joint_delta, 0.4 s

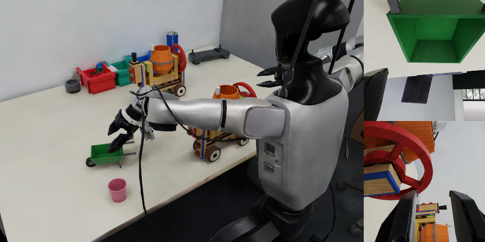R joints -76 -111 96 -22 -21 -52 -39, 203 -104 210, 33 94 -7, 19 0 98, 26. L joints -87 71 -98 9 28 17 -70, 349 334 84, 26 60 -76, -92 40 0, 78. Camera -325 574 625, 67 -49 -57, -59 -81 0

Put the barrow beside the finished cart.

R500500500500500500500501 L556449493621489467585501
